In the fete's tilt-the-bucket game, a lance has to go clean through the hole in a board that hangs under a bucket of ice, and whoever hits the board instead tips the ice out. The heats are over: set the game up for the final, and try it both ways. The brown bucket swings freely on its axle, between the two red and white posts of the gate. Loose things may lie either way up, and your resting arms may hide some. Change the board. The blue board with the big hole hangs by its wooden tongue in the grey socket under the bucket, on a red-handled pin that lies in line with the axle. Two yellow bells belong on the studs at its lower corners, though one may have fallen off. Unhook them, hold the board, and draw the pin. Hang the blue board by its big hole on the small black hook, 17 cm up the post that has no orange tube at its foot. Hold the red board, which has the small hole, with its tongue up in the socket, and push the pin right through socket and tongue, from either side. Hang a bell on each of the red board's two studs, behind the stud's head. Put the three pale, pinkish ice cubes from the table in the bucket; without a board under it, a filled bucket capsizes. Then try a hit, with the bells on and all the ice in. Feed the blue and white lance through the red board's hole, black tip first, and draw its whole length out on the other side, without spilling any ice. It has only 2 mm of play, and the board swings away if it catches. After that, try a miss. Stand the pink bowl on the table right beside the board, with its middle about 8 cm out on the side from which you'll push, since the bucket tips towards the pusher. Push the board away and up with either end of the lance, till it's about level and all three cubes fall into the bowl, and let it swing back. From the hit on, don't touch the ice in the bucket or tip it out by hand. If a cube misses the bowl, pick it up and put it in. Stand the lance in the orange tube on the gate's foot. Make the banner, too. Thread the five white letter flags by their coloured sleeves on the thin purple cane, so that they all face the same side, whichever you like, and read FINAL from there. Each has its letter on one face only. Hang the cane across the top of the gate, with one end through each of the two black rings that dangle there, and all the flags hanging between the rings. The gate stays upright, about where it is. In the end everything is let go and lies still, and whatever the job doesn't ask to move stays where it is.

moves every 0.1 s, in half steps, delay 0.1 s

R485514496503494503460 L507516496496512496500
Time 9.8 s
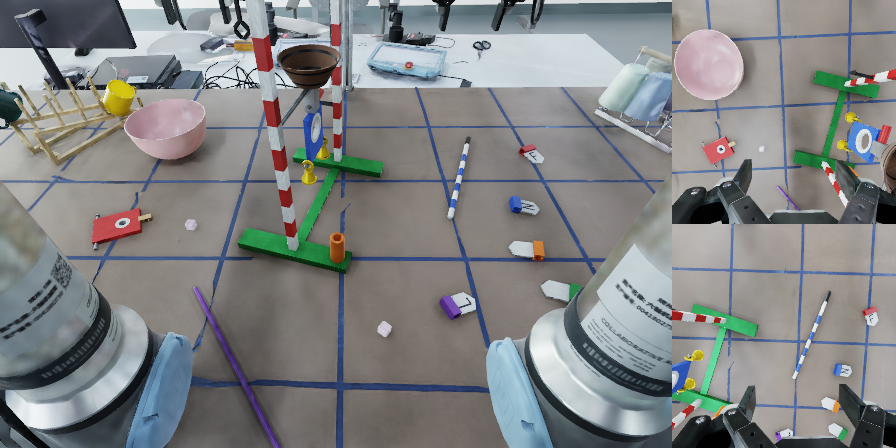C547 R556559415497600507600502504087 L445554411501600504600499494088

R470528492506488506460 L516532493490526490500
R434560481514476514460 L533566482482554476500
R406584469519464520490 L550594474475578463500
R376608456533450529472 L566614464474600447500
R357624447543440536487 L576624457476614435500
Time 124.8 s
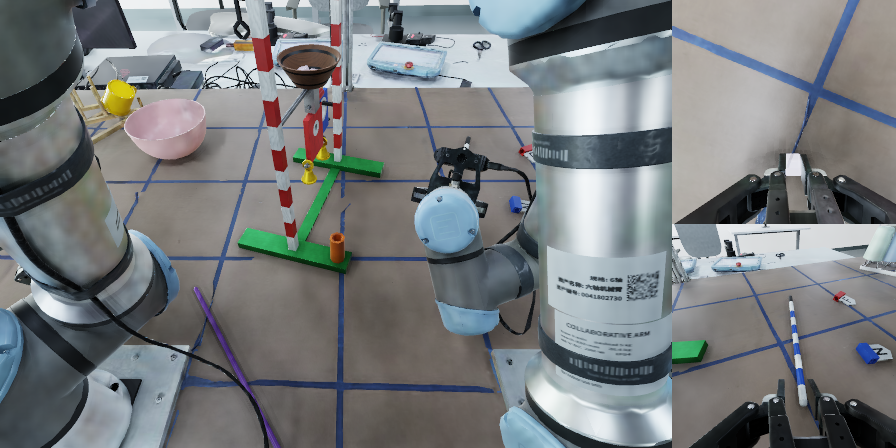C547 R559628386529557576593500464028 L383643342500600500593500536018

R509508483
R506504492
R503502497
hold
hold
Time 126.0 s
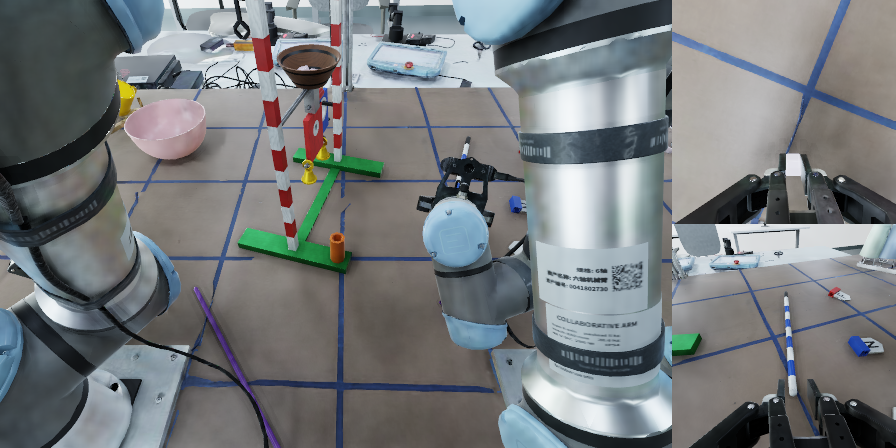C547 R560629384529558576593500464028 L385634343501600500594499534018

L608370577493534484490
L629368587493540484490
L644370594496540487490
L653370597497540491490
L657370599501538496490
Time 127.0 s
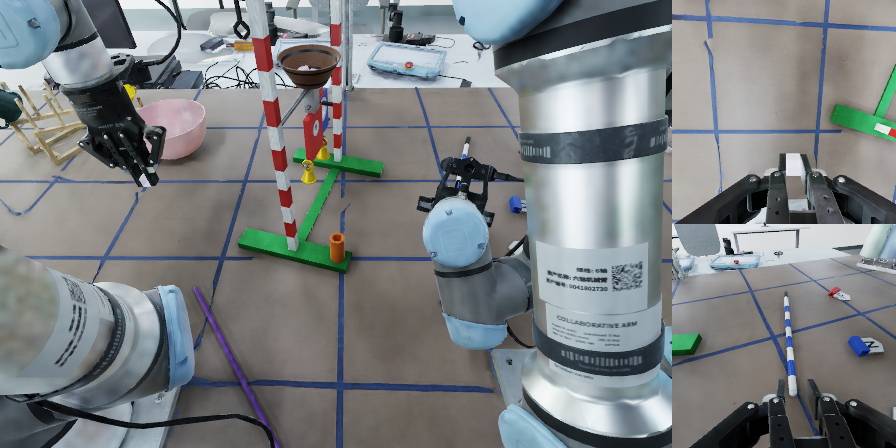C547 R560629384529558576593500464028 L425595371508600496600492498018

L651350579504524501490
L652348576504522501490
L653348575503522503490
L653350575503522503490
L659360580501522504490
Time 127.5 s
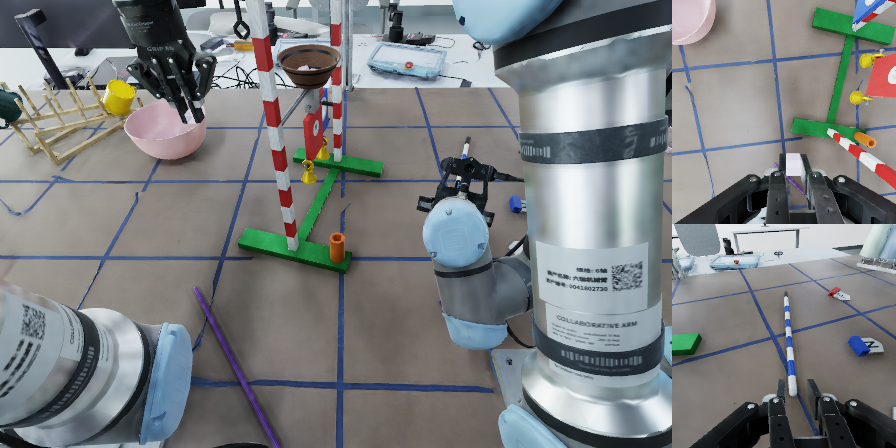C547 R560629384529558576593500464028 L447573383507600497599493486018

L663370585501522507490
L670390595503520509490
L675408600504520510490
L670446595506518509490
L661480586506516509490
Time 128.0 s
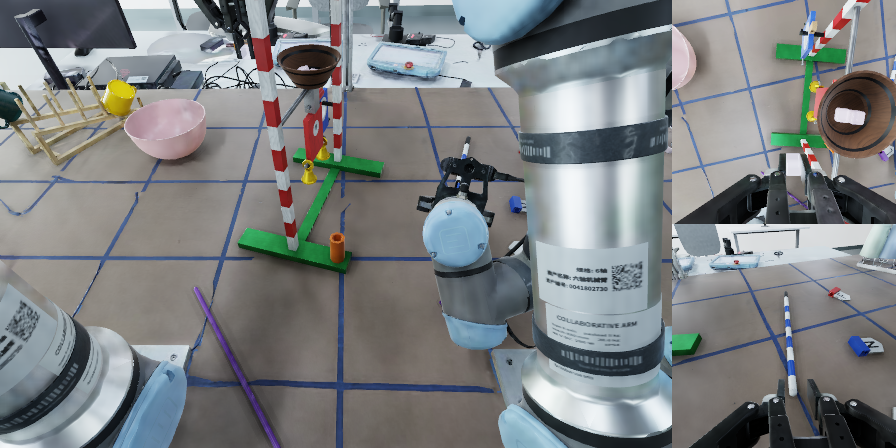C547 R560629384529558576593500464028 L472555397502600498597497475018

L629522559504512504490
L598554536503508503490
L565564518
L542564506
L523548500
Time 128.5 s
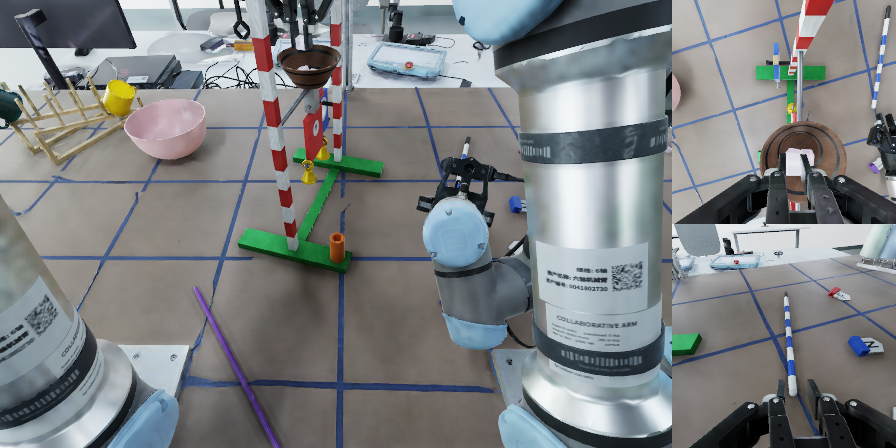C547 R560629384529558576593500464028 L488560404500600500595500470018

L513532499
L507518499500500500514
L504508499500500500510
L501504499500500500510
L500500500500500500510
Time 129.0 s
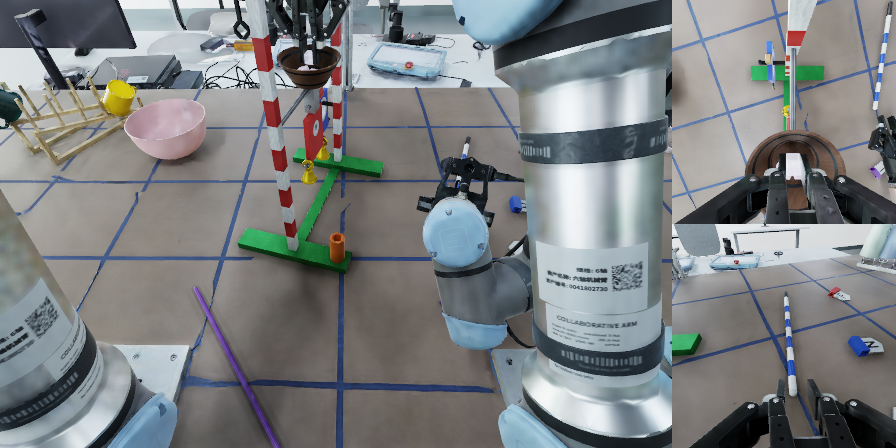C547 R560629384529558576593500464028 L490564404500600500595500470019

L500498500500500500509
hold
hold
hold
hold
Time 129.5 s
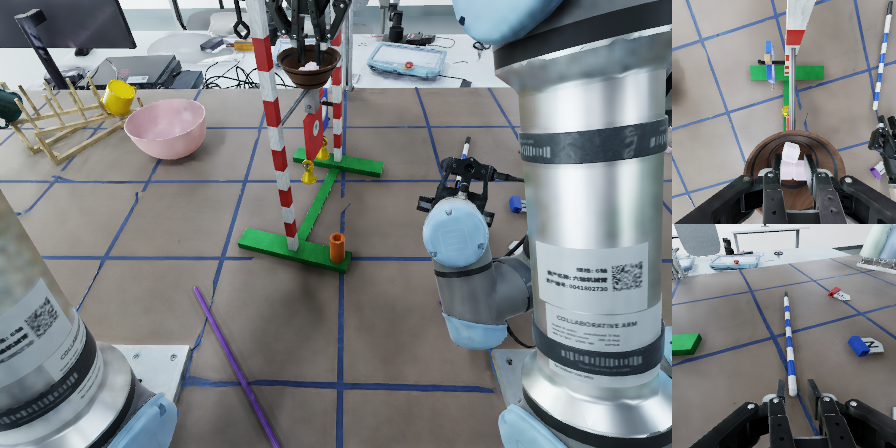C547 R560629384529558576593500464028 L490564404500600500595500470028

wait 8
R504518513 L500478500
R510536524 L500456500
R515556541 L477430497494520494506
R520570550 L455412494490538487506
R519566548 L418428496491570473506
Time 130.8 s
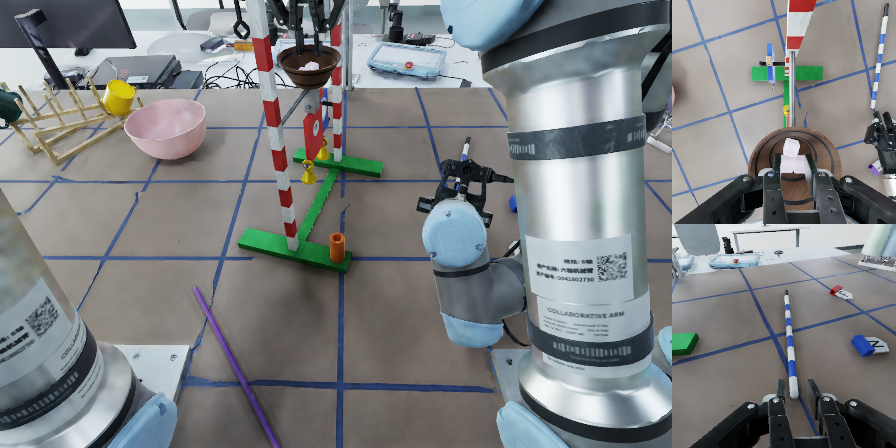C547 R561634387529557576593500464028 L489559404501600499594498466028

R518558541 L390448501491596462506
R512542530 L377492519499616450500
R508526517 L374532536508628442500
R504516510500498500472 L406582538518630427500
R501508504500498500472 L437624536525630414500
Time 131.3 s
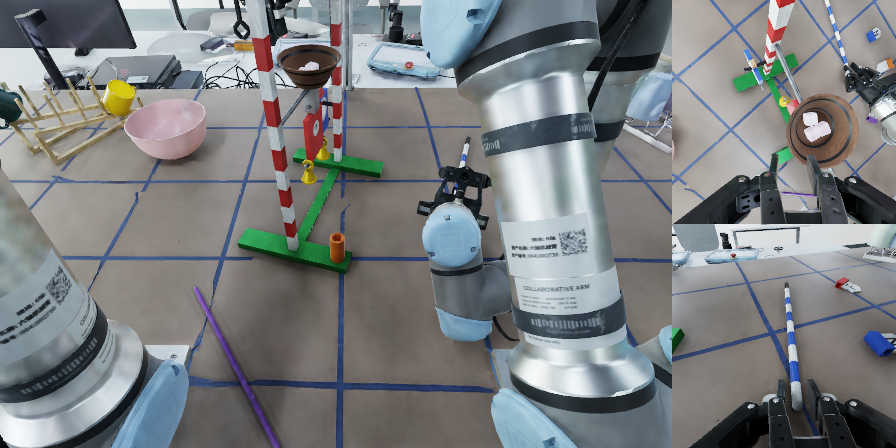C547 R563640392529557576593500464028 L473555406520598490563480425034

R501506501500500500472 L483650517536626402500
R501504501 L521666496543624392500
R501502501500500500487 L547662482547614396500
R503502500499500499489 L561652474550604405500
R501502499499500499489 L560622476548584423500
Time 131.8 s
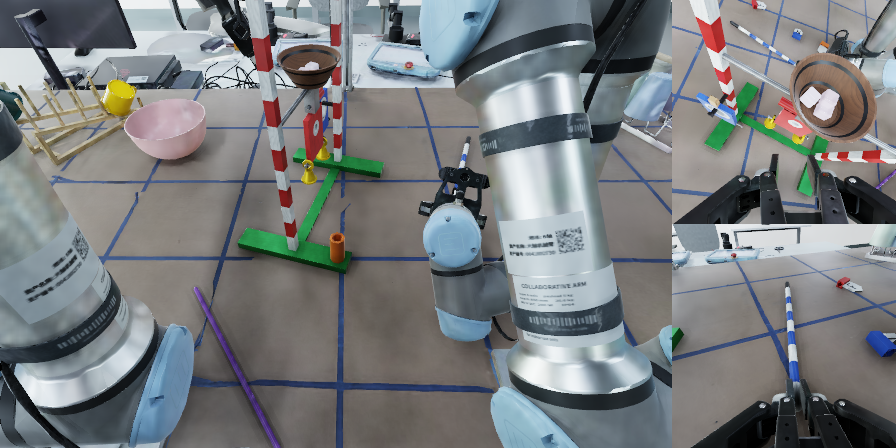C547 R563641392529557577593500464011 L472575407553583482500479402034

R501502499499500499489 L551594478542564443500
L534560486529540464500
L520536492517524480500
L511520495509512489500
L506510497504506496500
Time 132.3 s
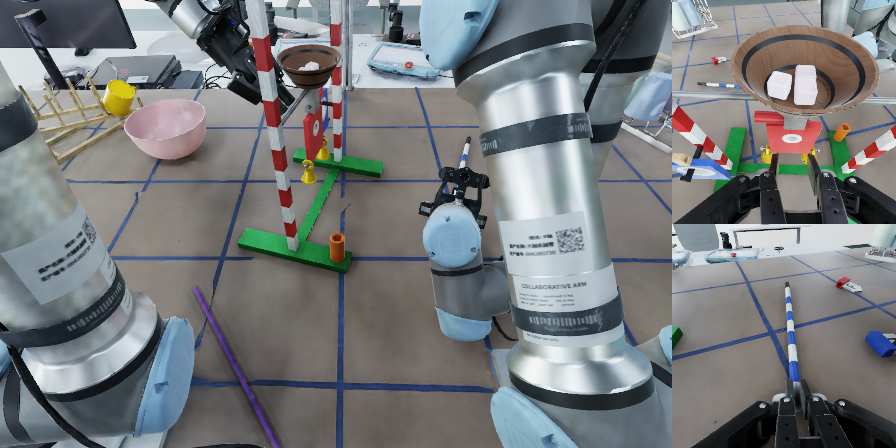C547 R563641392529557577593500464011 L478586405567571479471499404034

L503506497
hold
hold
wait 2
R500482500 L514516495
R500462500 L527528491
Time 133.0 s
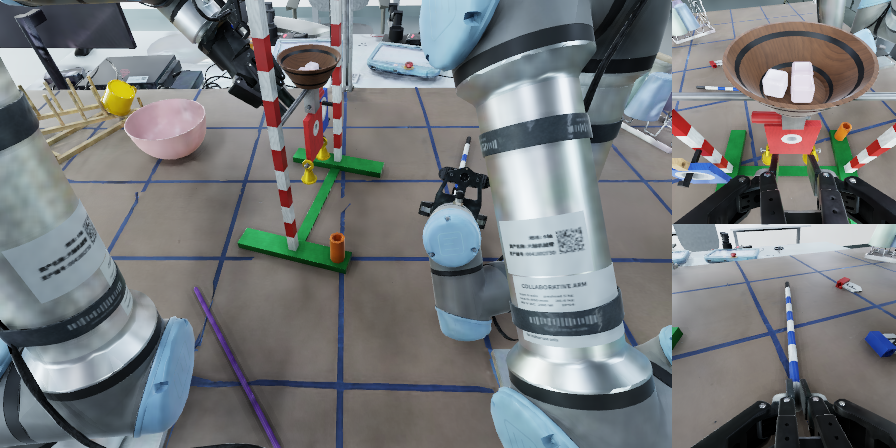C547 R563641392529557576593500464011 L479587405567571479470500405034

R497430517497496500490 L537538489
R491406534497492500490 L543544487
R483394575494482497490 L533534491
R477390611490472496490 L524524493
R478380641485462493490 L513514496
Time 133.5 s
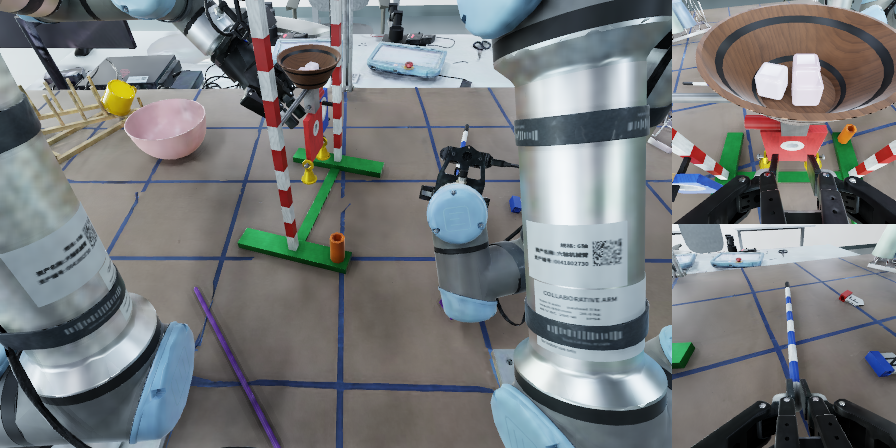C547 R562629398526559577595499469011 L484592403567571479470500405034

R480370658482454490490 L507506499
R493356654472444488490 L503504500
R506344644462436487490
R521348602449428491490
R533354563438424493490
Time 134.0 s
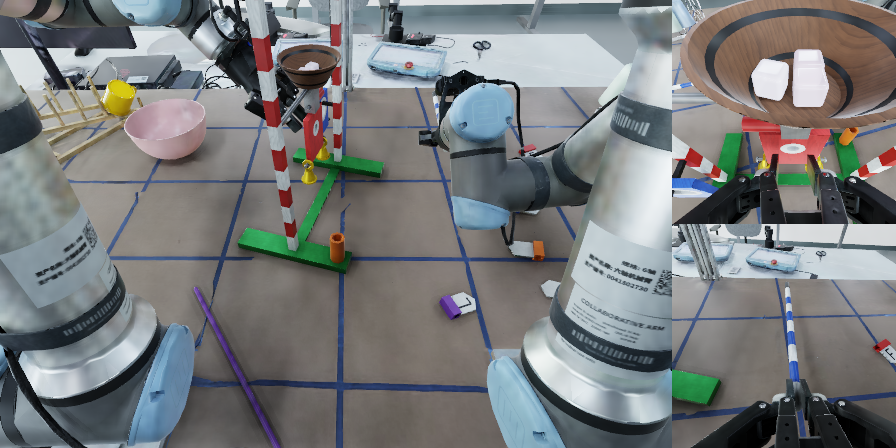C547 R560610421509569572599490497011 L484593403567571479470500405034

R542370506431420503490
R547380463426418513490
R552390422426416530490
R557396392426416547490
R563426372427420574490
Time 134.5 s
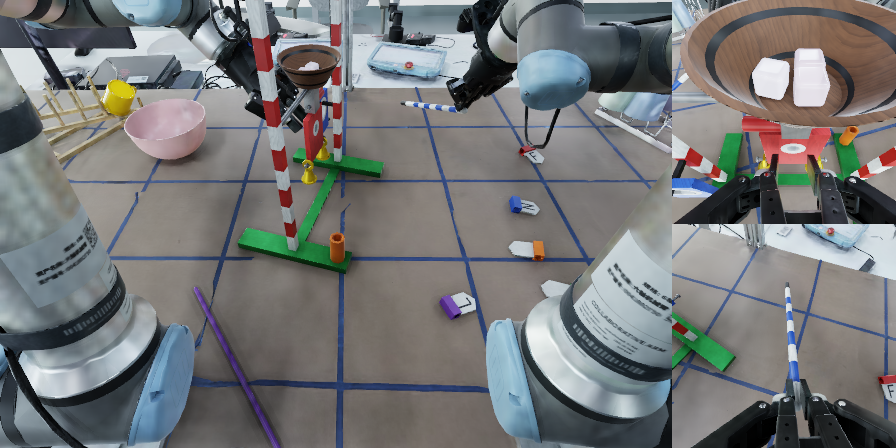C547 R566594421484589542593499537011 L484593403567571479470500405034

R570454360426428596490
R560496347420444616490
R552530338413460632490
R534544331404476640490
R516546326397488644490
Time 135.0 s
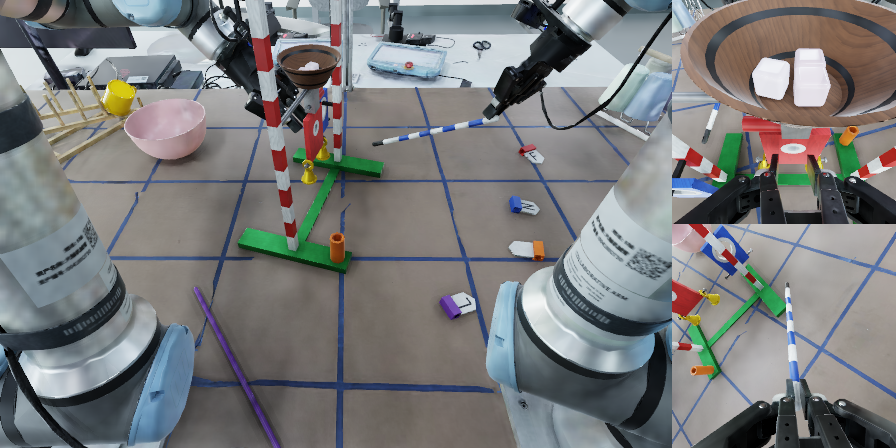C547 R574594401442581497568551552011 L484593403567571479470500405034

R501524337396498640490
R492500354399504631490
R483476394415506610490
R477464427429508591490
R469468463452506560490
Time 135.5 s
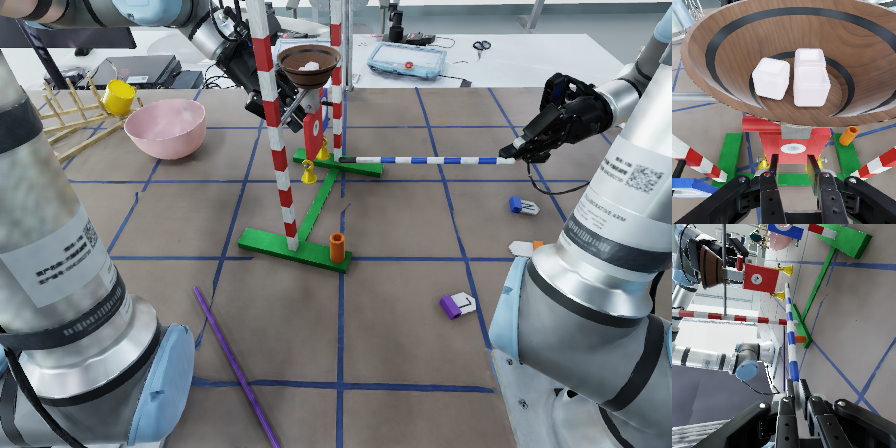C547 R573597379407519470516598513011 L484593403567571479470500405034

R463478488470504538490
R472488500483502520490
R477494502491502511490
R487498504496500504490
R494500503
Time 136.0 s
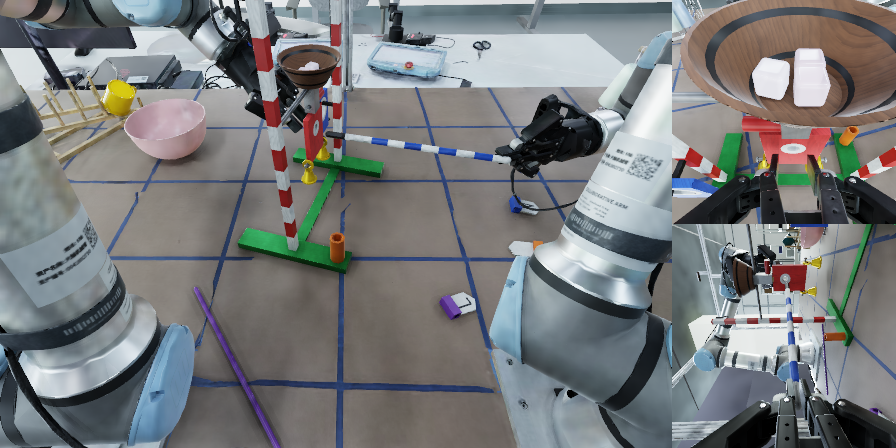C547 R569594377405500470500600500011 L484593403567571479470500405034

hold
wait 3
R493498510
R487494518
R478494521
R474494519
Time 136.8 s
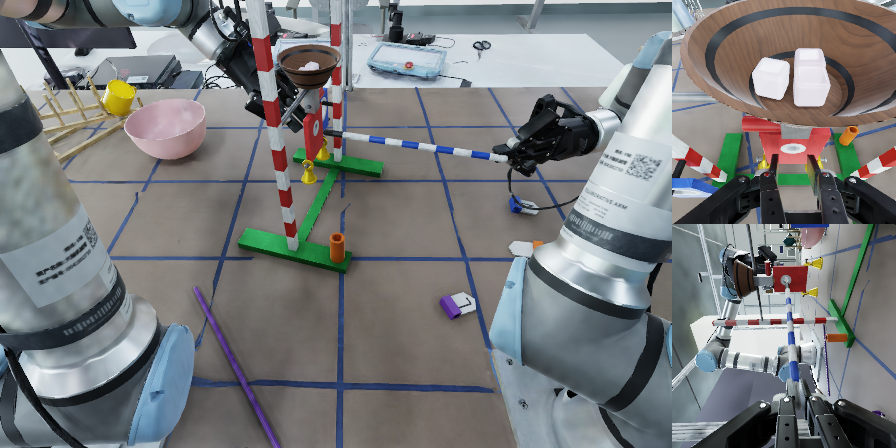C547 R567594379405500470500600500011 L484593403567571479470500405034

R471496517
R469498514
R464500512
R462500512
R442500517
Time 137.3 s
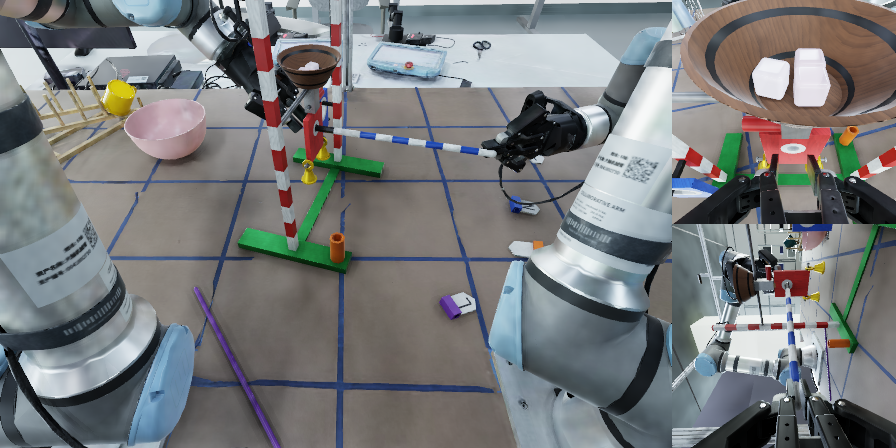C547 R563593381405500470500600499011 L484593403567571479470500405034

R423500524
R405500528
R393502534
R386502535
R383502535
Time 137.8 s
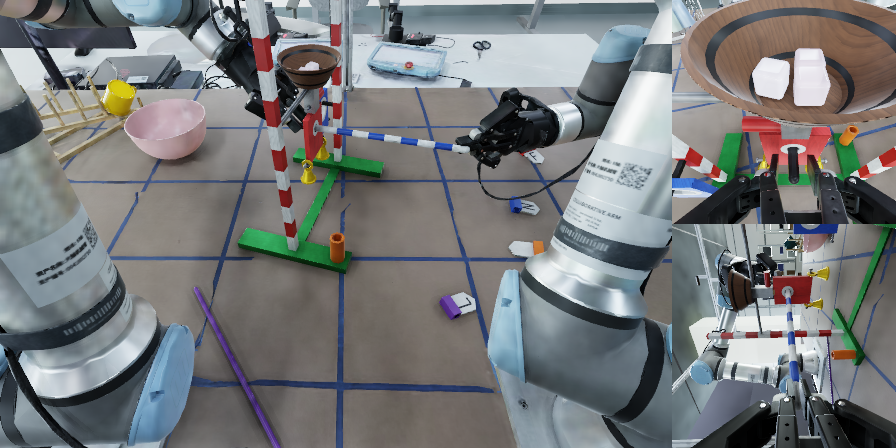C547 R550593385405500470500600500011 L484593403567571479470500405034

R381500535
R381500535
R379500536
R379500536
R379502536
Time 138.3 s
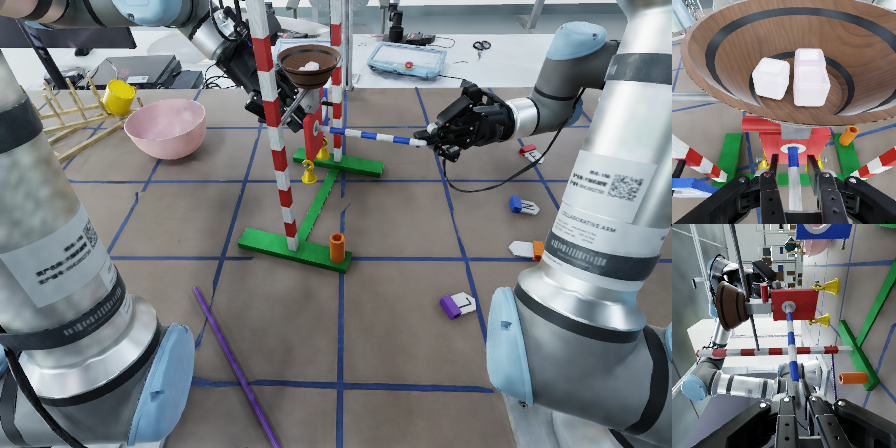C547 R532594390405500470500600500011 L484593403567571479470500405034

R379502536
R379502536
R379500536
R383500535
R386500535
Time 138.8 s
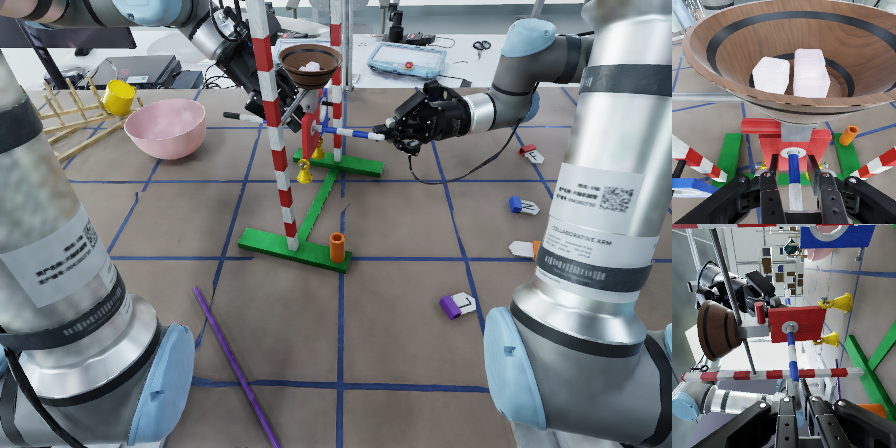C547 R514594396405500470500600499011 L484593403567571479470500405034

R395500532
R405500528
R418500524
R430500520
R452500513
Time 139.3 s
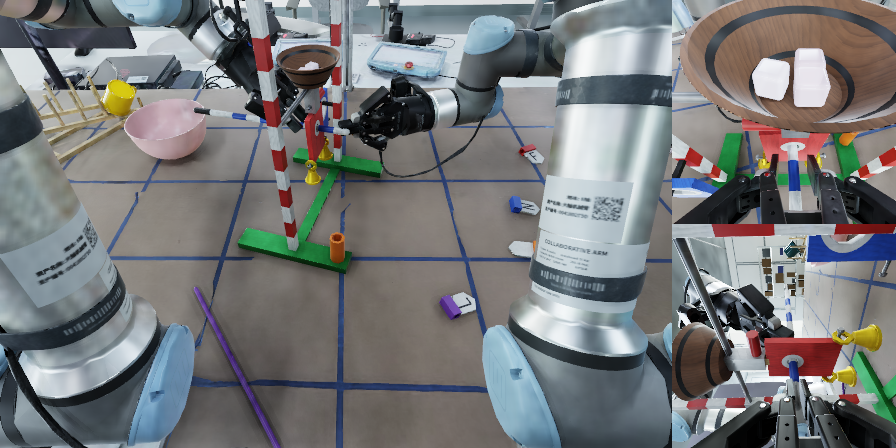C547 R499594400405500470500600499011 L484593403567571479470500405034

R470500509
R483500505
R491500503
hold
hold
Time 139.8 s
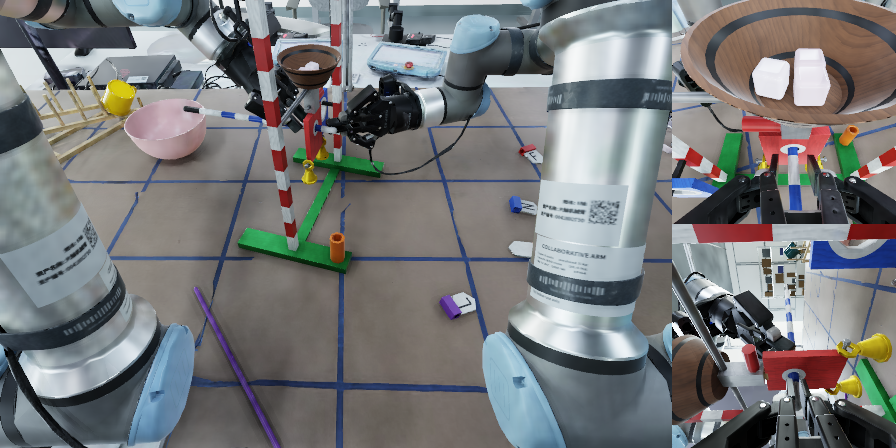C547 R496594402405500470500600499011 L484593403567571479470500405034

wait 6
L482498504
L463496511
L435494519
L410492525500498500500
L395492529
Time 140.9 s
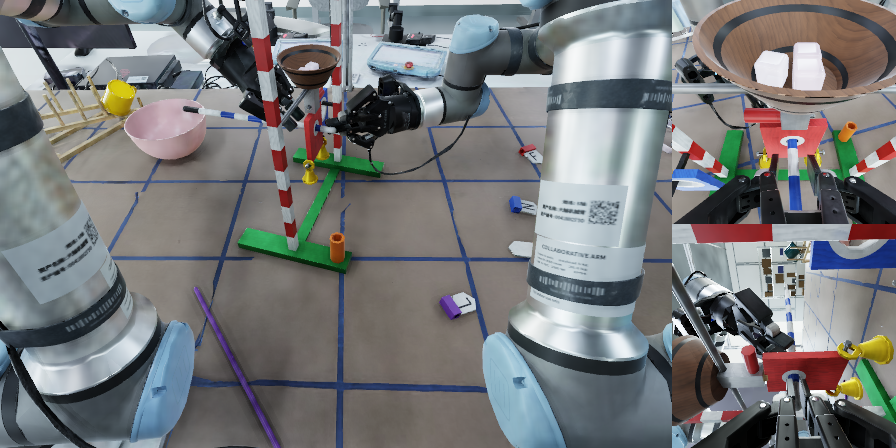C547 R495594402405500470500600500011 L479593404567571479470500405034

L385492533
L381492535
L378492535499498499500
L389496532
L401502527
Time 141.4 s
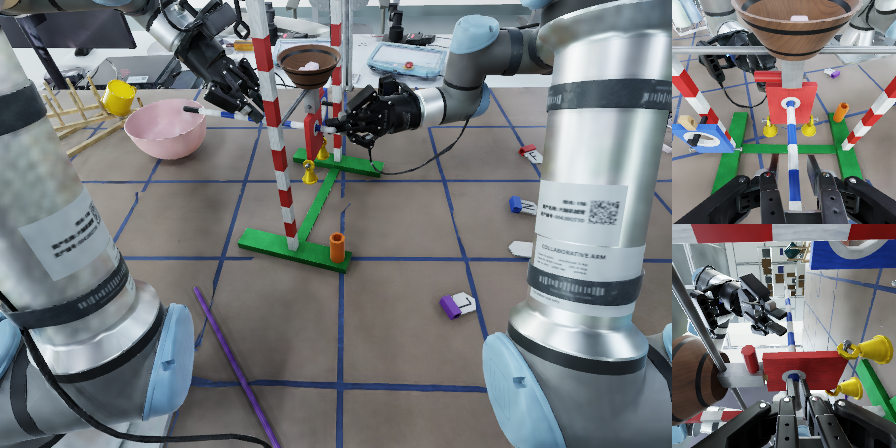C547 R495594402405500470500600500011 L462591410568571480471501404034

L435510516
L466518508
L486516503
L496512501
L499510499499498501466
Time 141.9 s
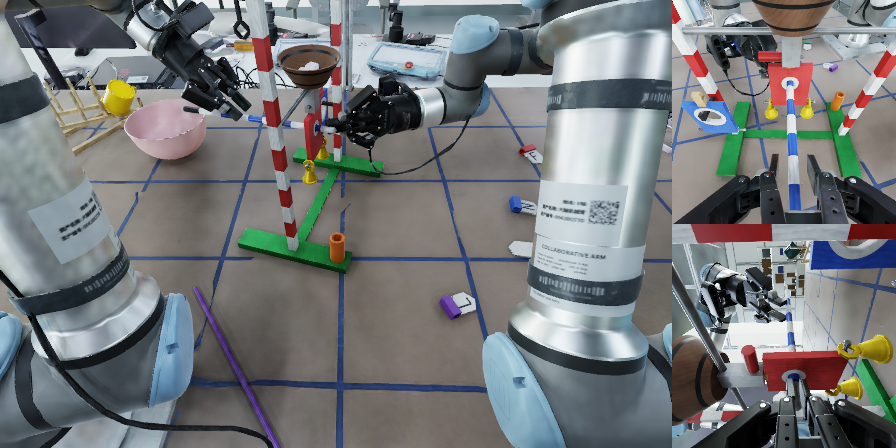C547 R495594402405500470500600499011 L455592412568571480471501404034

L499508499499498501466
L499506499499498501466
L499504499
L500502500500500500477
L500502500500500500490
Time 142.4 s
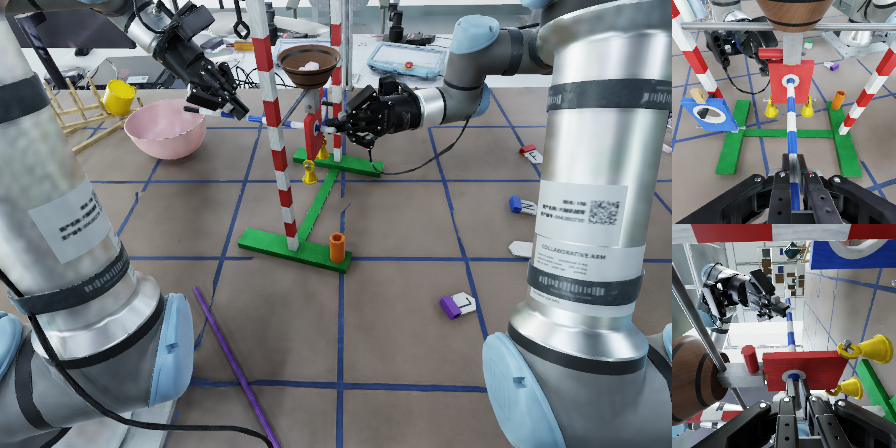C547 R495594402405500470500600499011 L455593412568571480472500404011

L500502500500500500490
L500502500500500500490
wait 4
R500500500500500500521 L500498500
R500500500500500500521
R500500500500500500521
R500500500500500500521
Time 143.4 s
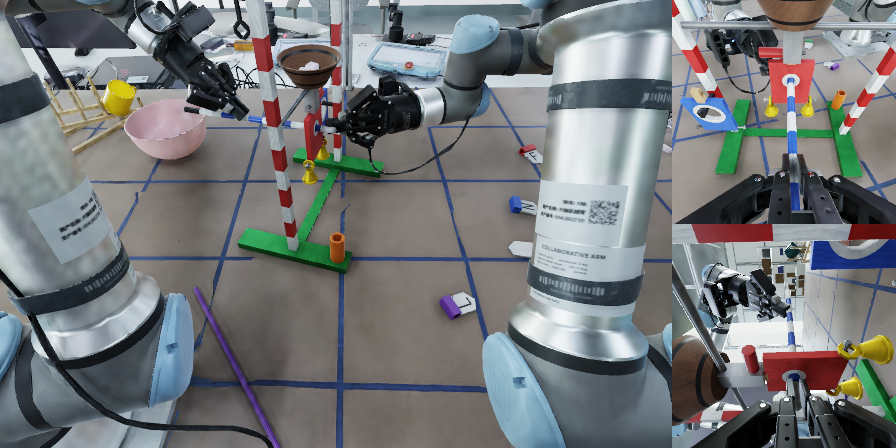C547 R495594402405500470500600500020 L455593412568571480472500404011

R500500500500500500511
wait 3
L497498500
hold
L494500500
L493500501
L493500501
L493500501
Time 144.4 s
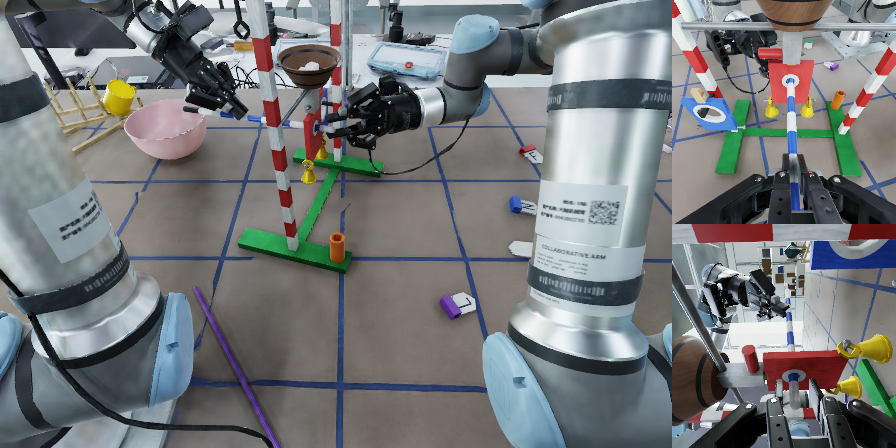C547 R495594402405500470500600500032 L454593412568571480472500404011

L493500501
L493500501
L493502501
L491502503
L491502503
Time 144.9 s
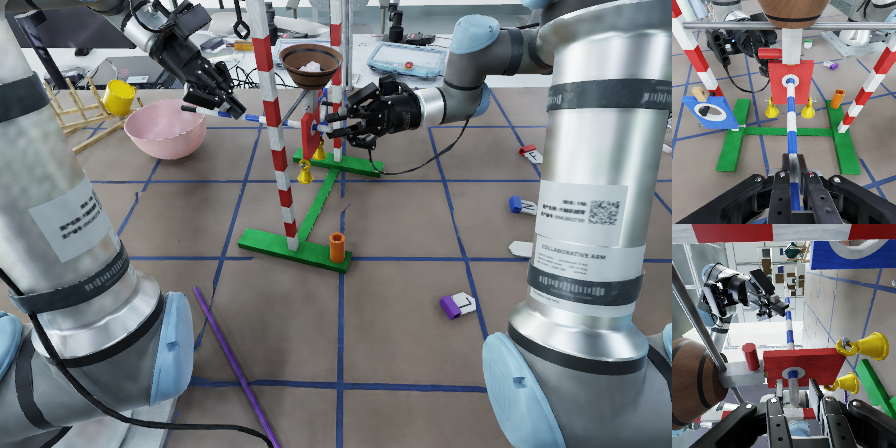C547 R495594402405500470500600500032 L453593412568571480472500404011

L491502503
L491502503
L493502501
L493502501
L493502501
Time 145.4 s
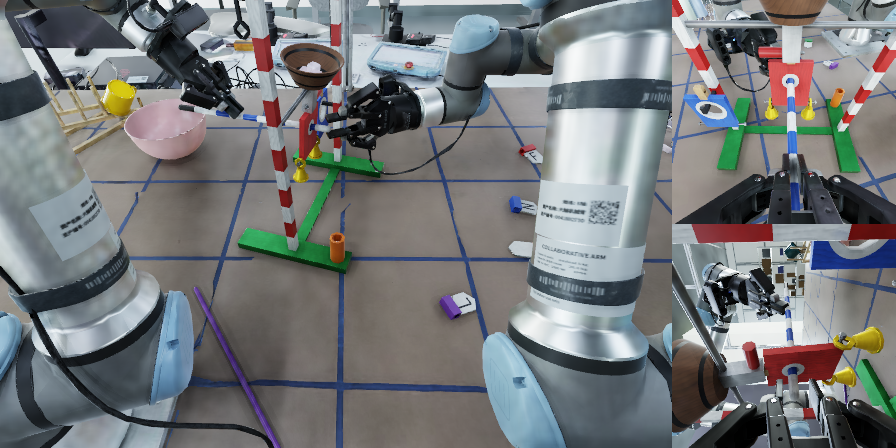C547 R495594402405500470500600500032 L452592412568571480472500404011

L493502501
L491502503
L491502503
L491504503
L491504503
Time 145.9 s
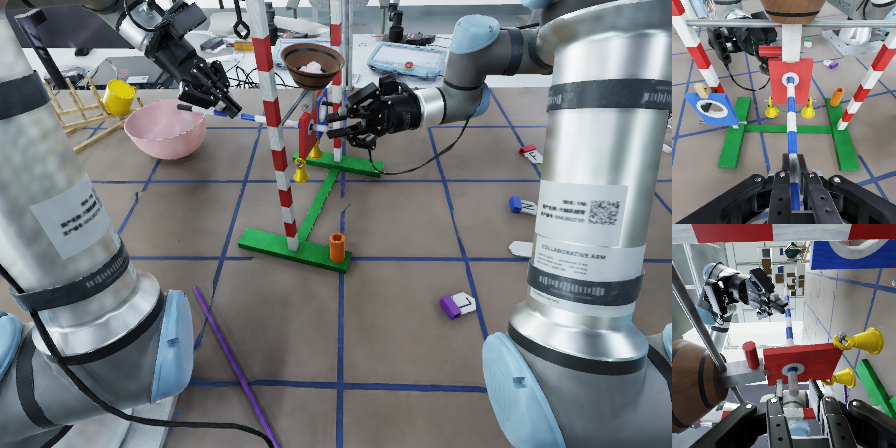C547 R495594402405500470500600500032 L451592413568571480472500404011

L494504503
L494502503
L493502501
L491502503
L491502503
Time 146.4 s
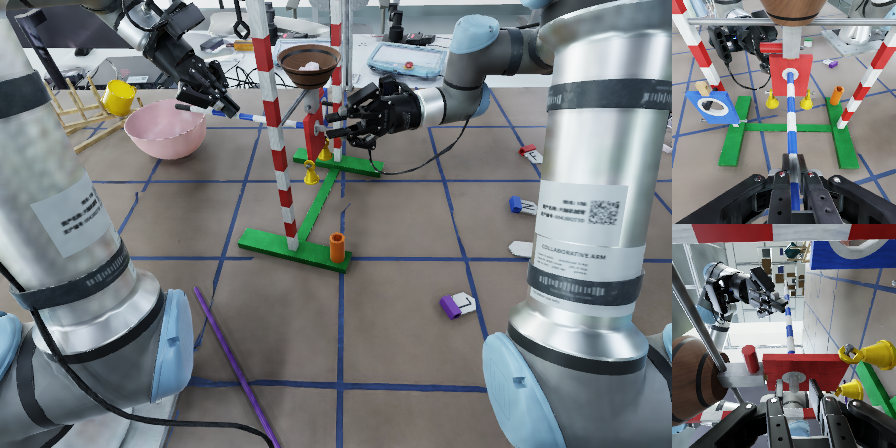C547 R495594402405500470500600500032 L450592413568571480472500404011

L491502503
L491502503
L491502503
L493502501
L493504501
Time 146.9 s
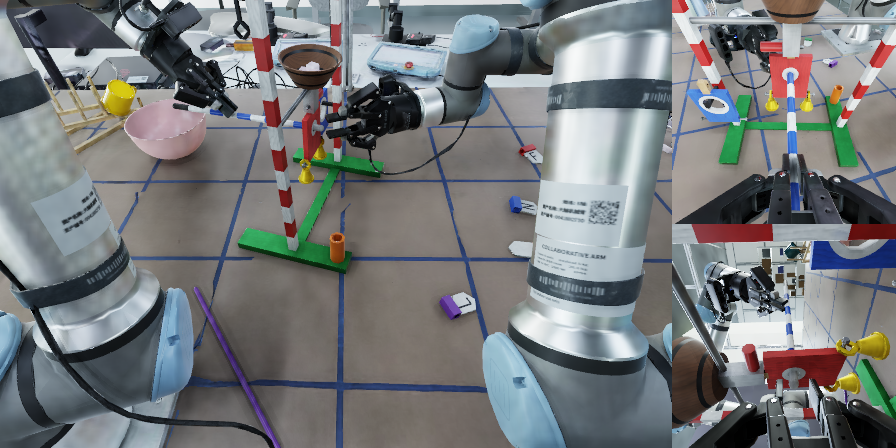C547 R495594402405500470500600500032 L449592413568571480472500404011

L493504501
L491504503
L491502503
L491502503
L491502503
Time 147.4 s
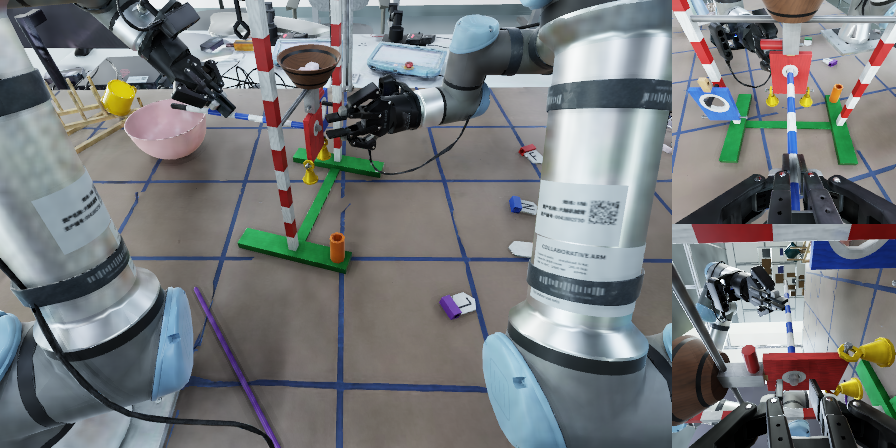C547 R495594402405500470500600500032 L448592414568571480472500404011

L491502503
L493502501
L493502501
L493502501
L493504501
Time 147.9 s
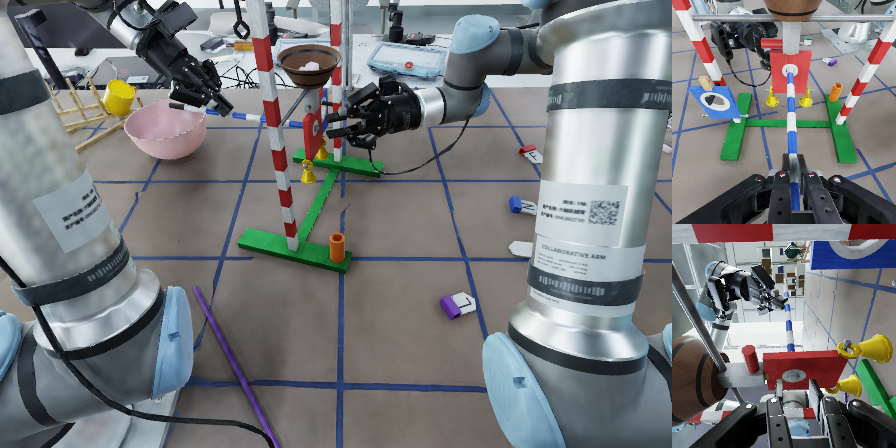C547 R495594402405500470500600500032 L446592414568571480472500404011

L491504503
L491504503
L491502503
L493502501
L494502503
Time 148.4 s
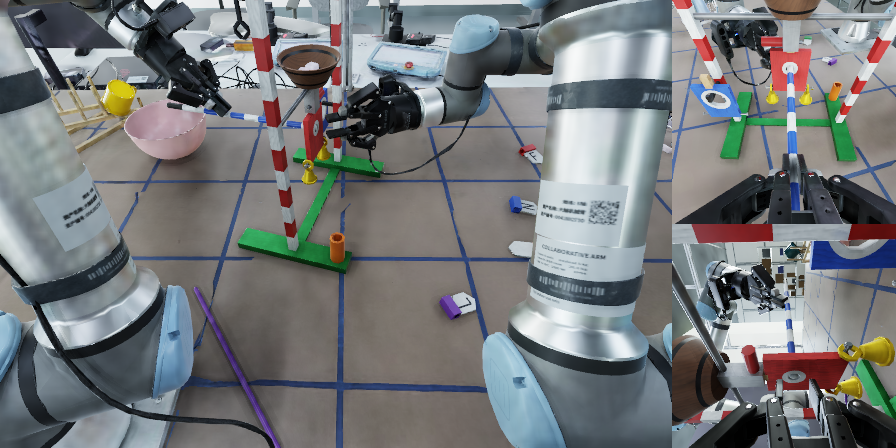C547 R495594402405500470500600500032 L445592414568571480472500404011

L496502501
hold
hold
hold
hold
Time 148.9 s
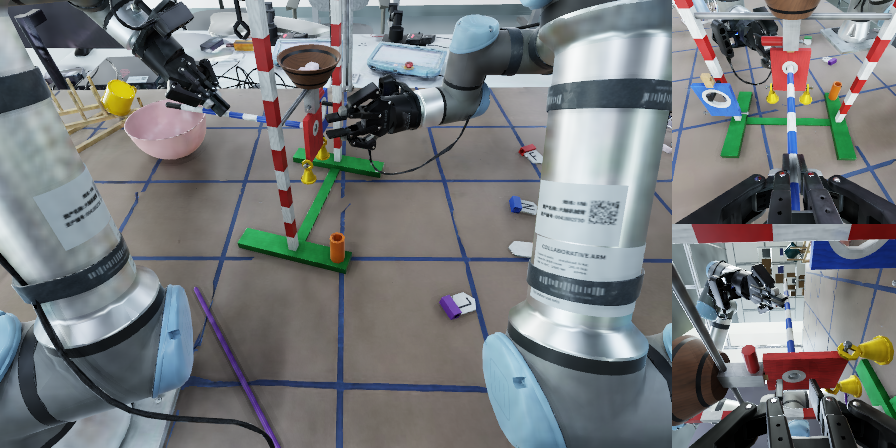C547 R495594402405500470500600500032 L445593414568571480472500404011

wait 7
R515500504 L483500505
R531500509 L466500511
R565500524 L438510510500504500490
R591500537 L412520510500506500490
R614502551 L404554484500514503490
R628504560 L400586460501522504490
R625504560 L401614432501530504490
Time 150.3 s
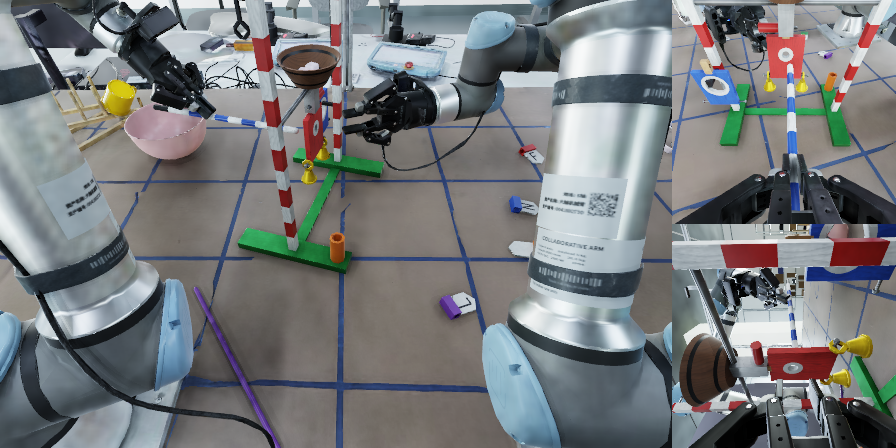C547 R507594406405500470500600500032 L434597415567571478469500405011

R616502557 L404634409501536504490
R594502545 L406642391500540503490
R574502534 L407644378499542501490
R549502522 L412638371499544499490
R529502513 L417630366497544497490
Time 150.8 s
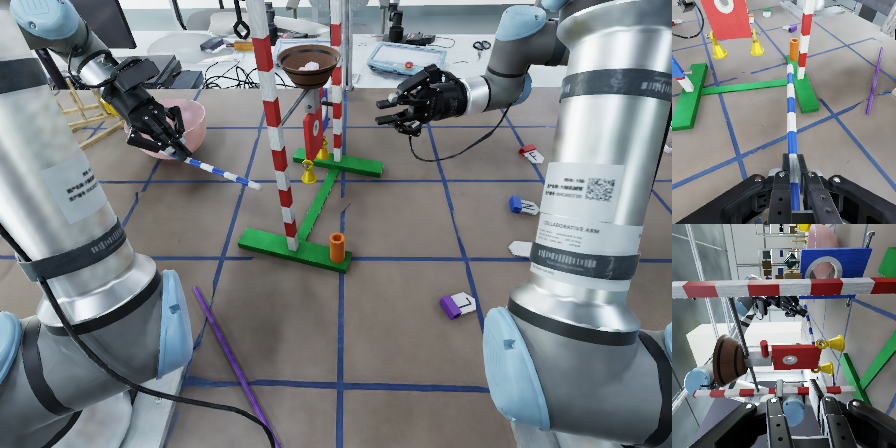C547 R522594413405500470500600500032 L419617400560573466451500413011

R515502507 L430618376497540494490
R507502504 L441606387497536494490
R504502501 L459592417497526494490
R501502501 L474582444499518496490
L485568467499510499490
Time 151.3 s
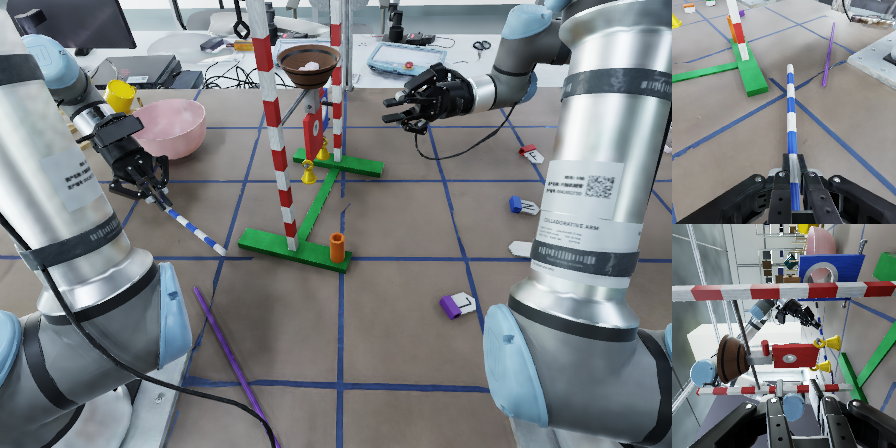C547 R524594414405500470500600500032 L410633384554571454435500424011

L492556483
L497540491
L499524496
L500514497500500500522
L500506497500500500522
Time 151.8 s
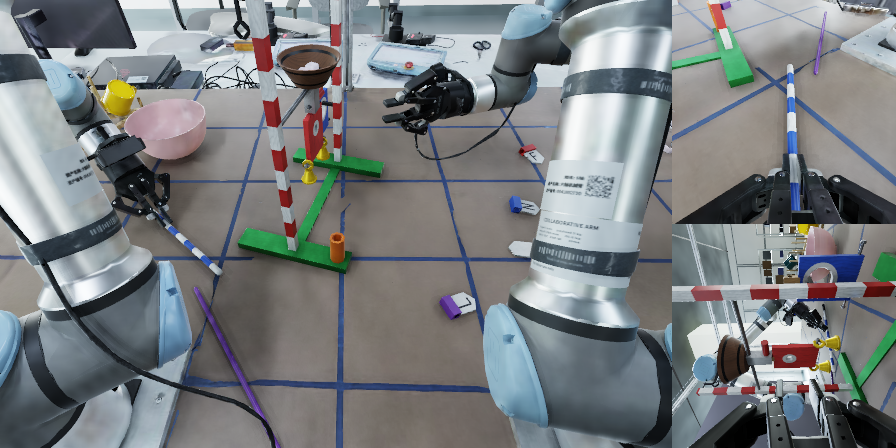C547 R524594414405500470500600500032 L409640382553571453434500425011

L501504499500500500522
L500502500499500499522
L500502500499500499516
hold
hold
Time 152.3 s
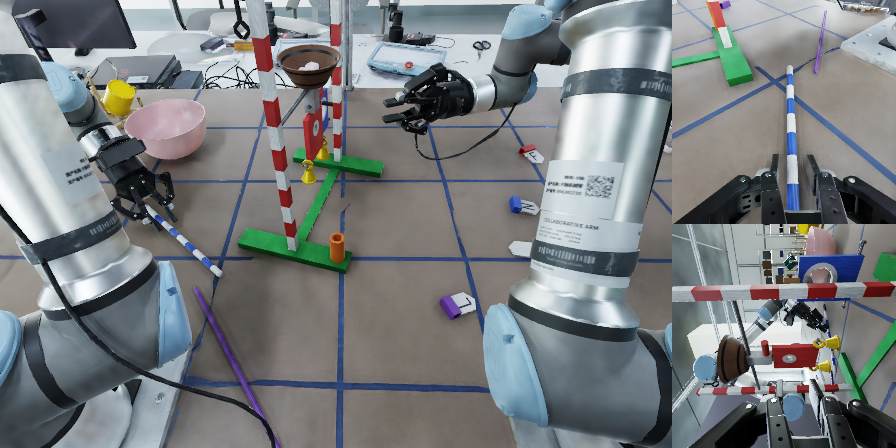C547 R524594414405500470500600500032 L409641382553570453434500425033

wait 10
L500478500
L500456500
L485432528511494509500
L471412556521488519500
L446408602536480535500
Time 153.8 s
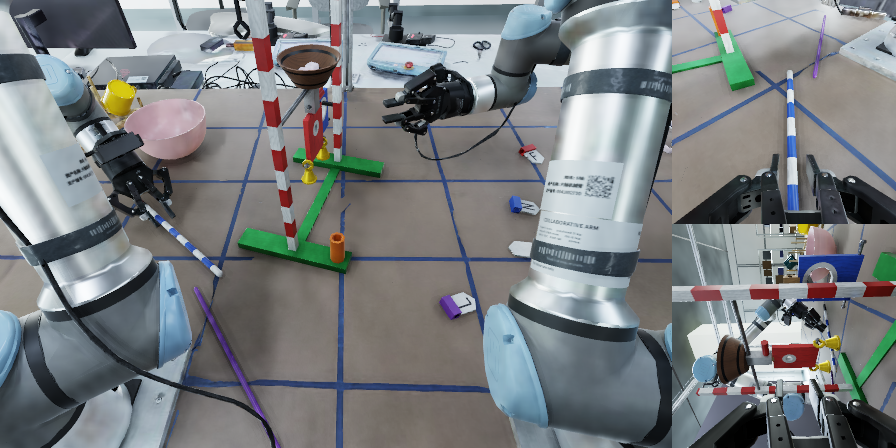C547 R524594414405500470500600500032 L408635383553572455435500424032

L427406637547472546500
L411408667557464559500
L401408685561456569500
L396410692561456569500
L395410693557456567500
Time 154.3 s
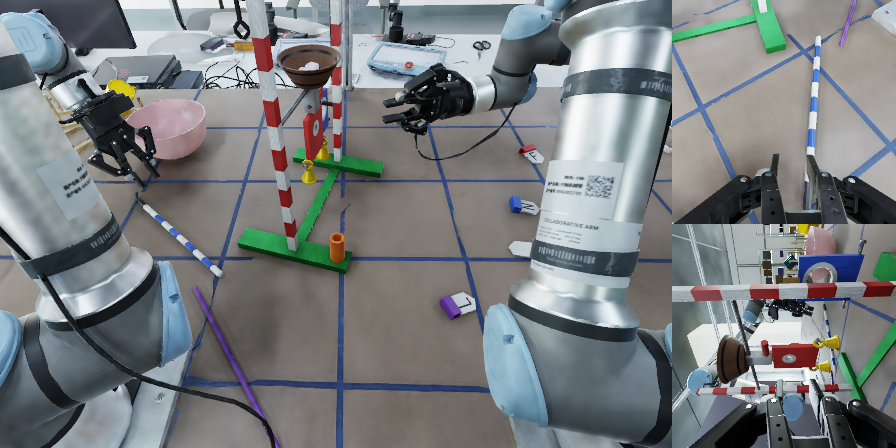C547 R524594414405500470500600500032 L396623406534592484448505415032

L407418677549464556500
L415426660542472546500
L436440626532480533500
L452456597524488524500
L469470563515492516500
